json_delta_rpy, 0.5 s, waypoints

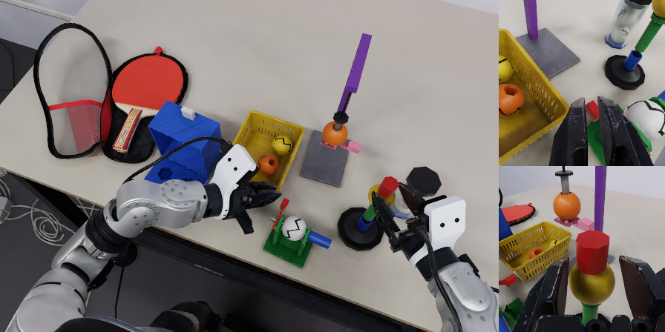R 380 -139 159, 70 70 -18, 70 -71 -3, 40. L 334 24 102, 66 -61 -43, -58 -78 22, 10. Camera 74 -59 687, 43 21 -88, 44 -90 0

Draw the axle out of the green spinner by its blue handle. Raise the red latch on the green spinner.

{"right": {"position": {"x": -19.1, "y": -16.7, "z": 9.0}, "rotation": {"roll": -0.4, "pitch": -2.1, "yaw": 1.0}}, "left": {"position": {"x": -23.9, "y": 12.9, "z": -36.6}, "rotation": {"roll": 1.7, "pitch": -15.3, "yaw": -0.6}, "grip": 0.00}}
